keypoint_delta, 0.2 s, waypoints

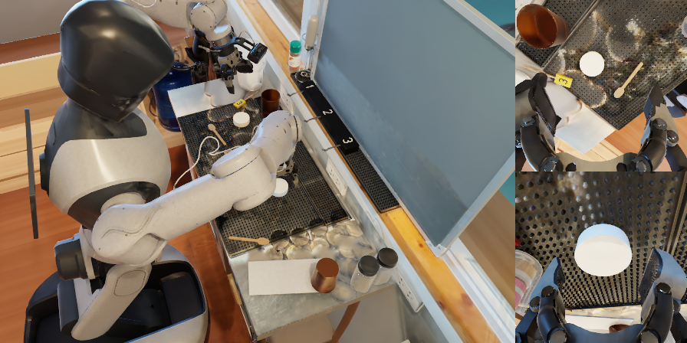R 69 1043 772, 1 100 -1, 98 0 20, 86. L -59 868 1058, 33 93 -16, -41 -1 -91, 96. Camera 1082, 0 78 62, 100 0 0

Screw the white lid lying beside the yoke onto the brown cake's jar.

R500506500504500501495500499 L500500500498500496502500504
